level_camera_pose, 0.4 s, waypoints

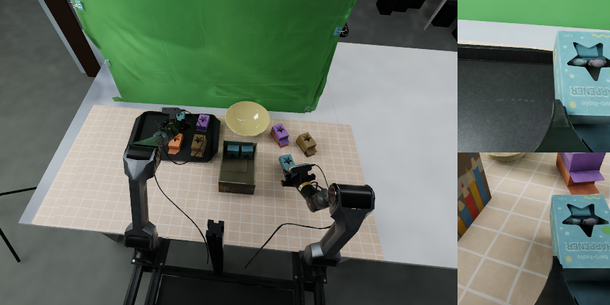R 291 928 503, -20 50 84, 97 0 24, 45. L -227 924 765, 1 61 79, 100 0 -1, 45. Camera 982, 2 84 54, 100 -2 0
R573732376480550584597500524045 L443731441501561579600500499045

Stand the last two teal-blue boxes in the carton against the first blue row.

R567720380478548585582462542042 L448723433508562578589531467042
